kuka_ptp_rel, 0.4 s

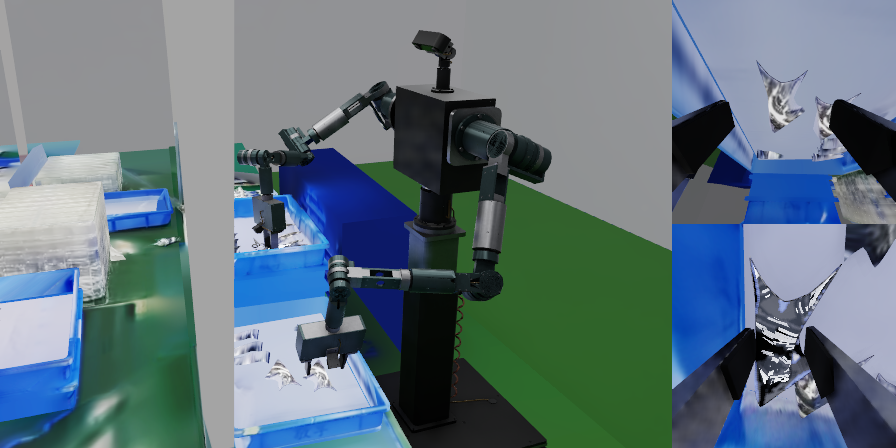R joints -34 83 40 -68 50 100 36, 506 -112 201, -2 12 -99, 15 -98 -12, 40. L joints -113 -64 112 -82 -55 89 -105, 514 411 95, -2 -42 -91, 100 -3 0, 79. Camera 947 1675 949, -32 -88 -34, -94 34 0

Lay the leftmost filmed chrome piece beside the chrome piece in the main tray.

R: PTP_REL {A1 1.74, A2 0.96, A3 0.98, A4 5.52, A5 -0.08, A6 -0.95, A7 -4.47}
R: GRIP(0.0)
L: GRIP(79.9)
